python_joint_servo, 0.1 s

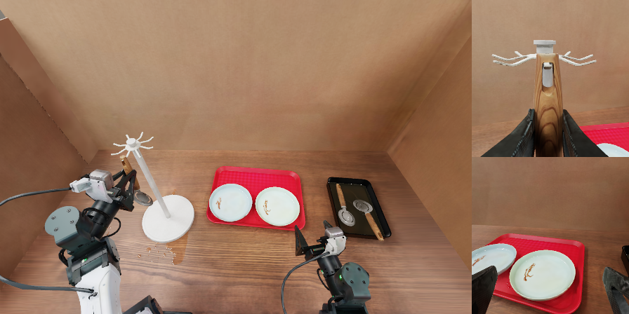R joints 1 1 0 0 -11 2, 236 -216 184, 98 19 -3, 19 -98 -4, 95. L joints 36 48 36 22 49 -8, 301 314 364, 97 -22 11, -23 -97 2, 24. Camera -54 8 808, 69 2 -72, 2 -100 -1
right.servo_j([0.024, 0.021, -0.004, -0.008, -0.185, 0.029])
right.gripper.move(0.095)
left.servo_j([0.634, 0.845, 0.621, 0.389, 0.852, -0.140])
left.gripper.move(0.024)

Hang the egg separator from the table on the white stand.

left.servo_j([0.603, 0.874, 0.626, 0.430, 0.814, -0.130])
left.gripper.move(0.021)
